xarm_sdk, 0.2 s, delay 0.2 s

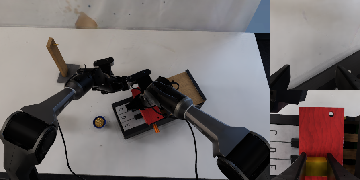R 331 -18 136, 29 14 -95, 45 -89 0, 26. L 406 79 99, 31 -35 -88, 1 -93 37, 61. Camera -7 6 875, 46 2 -89, 3 -100 0
right.set_servo_cartesian([331.4, -17.6, 135.7, 179.7, -18.5, 26.6])
right.set_gripper_position(220)
left.set_servo_cartesian([406.3, 79.5, 98.7, 157.3, -16.5, 7.7])
left.set_gripper_position(518)

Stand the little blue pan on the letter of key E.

right.set_servo_cartesian([331.4, -20.6, 131.4, 179.8, -18.0, 25.9])
right.set_gripper_position(0)
left.set_servo_cartesian([362.5, 117.6, 102.9, 166.7, -23.4, 7.4])
left.set_gripper_position(580)
